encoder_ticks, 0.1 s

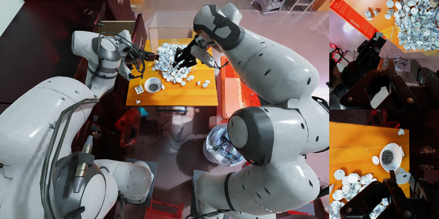R joints -14 20 28 -97 33 106 -6, 572 61 218, -24 62 -75, -3 76 64, 30. L joints 1 -17 9 -134 -58 129 72, 553 170 302, 48 -62 -62, 59 75 -30, 36. Camera 67 0 845, 36 12 -92, 16 -98 -7
1890,2275,2370,940,2427,3256,1978,30,2057,1854,2146,524,1387,3515,2871,36

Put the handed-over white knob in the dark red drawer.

1881,2353,2395,1042,2490,3137,1991,0,2029,1809,2147,431,1322,3537,2968,35
